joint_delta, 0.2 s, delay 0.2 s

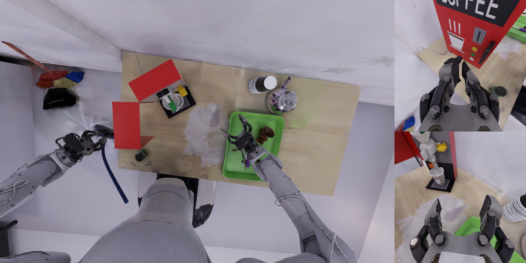R joints -76 -19 31 -97 -45 -7 -30, 356 -220 169, 67 70 -26, 72 -69 -1, 90. L joints 117 -1 -60 -109 47 -6 41, 269 271 224, 59 -73 -34, -78 -63 0, 0. Camera 435 -65 912, -18 -3 -98, 11 -99 1

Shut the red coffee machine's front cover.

R500500500500500500500501 L482457493464517513431500
